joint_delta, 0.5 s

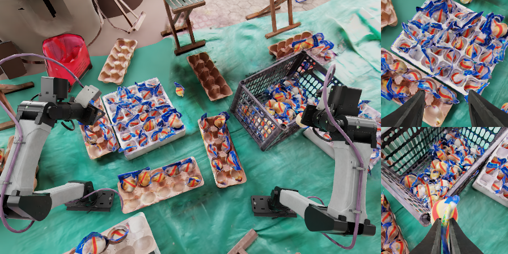R joints -6 66 91 -75 6 7, 261 -446 354, 62 -17 -76, -27 -96 0, 8. L joints -2 69 79 -66 16 23, 284 341 292, 52 -30 -80, -50 -87 0, 46. Camera -132 -14 966, 47 -1 -88, 3 -100 2

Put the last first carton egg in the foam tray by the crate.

R317542483606424414495 L500500500500500500501
